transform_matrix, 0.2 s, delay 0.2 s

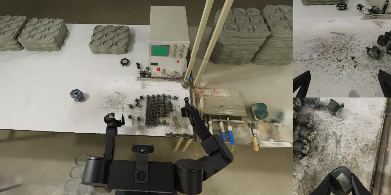R 512 -288 79, 55 13 -83, 23 -97 0, 27. L 453 233 93, 95 1 -32, 0 -100 -2, 99. Camera -95 -35 1268, 51 3 -86, 3 -100 -1
right matrix: 0.803 0.231 0.550 0.512 0.193 -0.973 0.128 -0.288 0.564 0.003 -0.826 0.079; gripper: 0.027
left matrix: 0.325 -0.002 0.946 0.453 -0.022 -1.000 0.005 0.233 0.946 -0.022 -0.325 0.093; gripper: 0.099

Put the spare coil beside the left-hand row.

right matrix: 0.797 0.249 0.550 0.513 0.207 -0.968 0.139 -0.267 0.567 0.003 -0.824 0.082; gripper: 0.012
